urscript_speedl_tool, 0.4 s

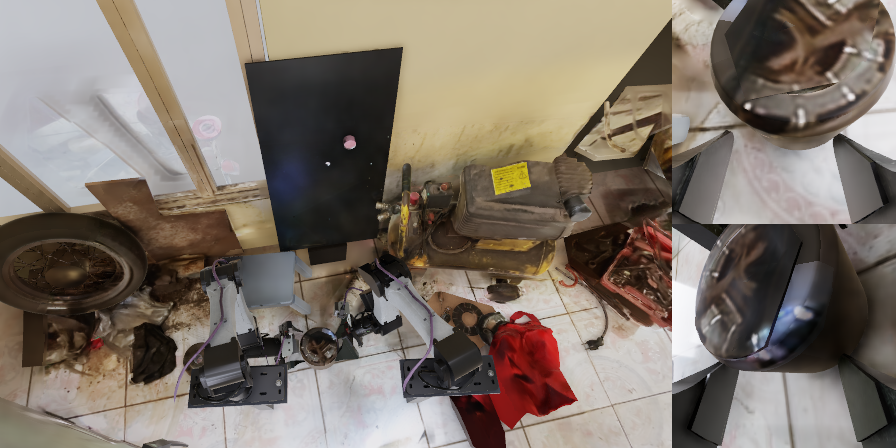R 18 1360 267, -89 37 -27, -3 56 83, 87. L -100 1361 267, 91 39 14, 10 11 -99, 87. Camera 1413, 1 89 46, 100 -1 0

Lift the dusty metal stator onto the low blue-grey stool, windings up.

speedl(in_tool([0.006, 0.008, 0.000, 0.01, 0.02, 0.00]), a=5) # right
rq_move(0) # right
speedl(in_tool([-0.003, -0.007, 0.001, 0.02, 0.01, 0.01]), a=5) # left
rq_move(0) # left
